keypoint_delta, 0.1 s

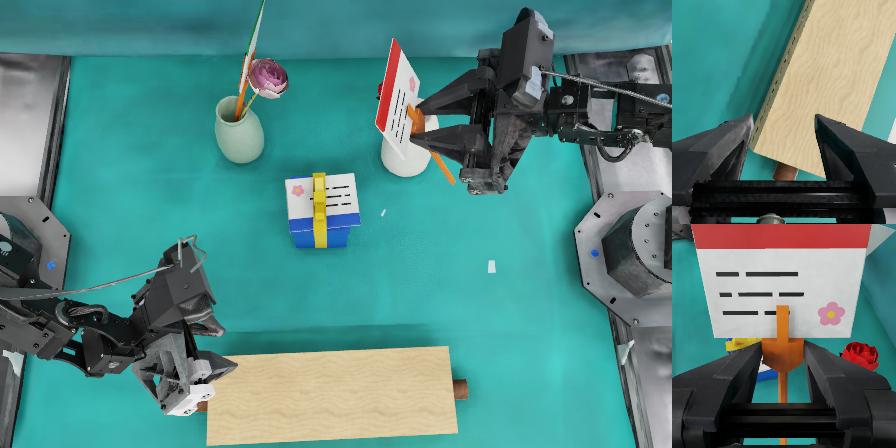R 104 555 315, -86 47 21, 21 -4 98, 29. L -126 690 84, 60 80 2, 40 -28 -87, 44. Camera 827, 1 94 33, 100 -2 0

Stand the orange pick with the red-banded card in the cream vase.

R522497536484435551491438525 L490506510510480476479519443
